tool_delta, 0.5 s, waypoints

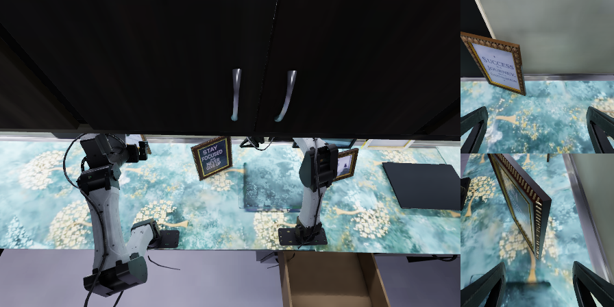R 67 725 530, -76 65 -7, 5 17 98, 69. L -347 616 427, -1 54 84, 100 1 0, 98. Camera 1112, 1 85 53, 100 -2 0

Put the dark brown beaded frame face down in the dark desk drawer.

R529495568499502500501 L500500500
